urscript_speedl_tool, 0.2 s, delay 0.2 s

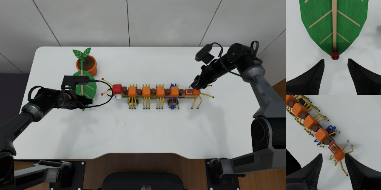R 231 673 336, -32 95 4, 67 19 72, 49. L -274 754 268, 1 98 22, 100 -1 -2, 49. Camera 854, 1 93 38, 100 -1 0

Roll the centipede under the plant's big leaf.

speedl(in_tool([-0.010, -0.011, 0.030, 0.12, 0.06, -0.71]), a=5) # right
rq_move(128) # right
speedl(in_tool([0.000, 0.000, 0.000, 0.00, 0.00, 0.00]), a=5) # left
rq_move(132) # left
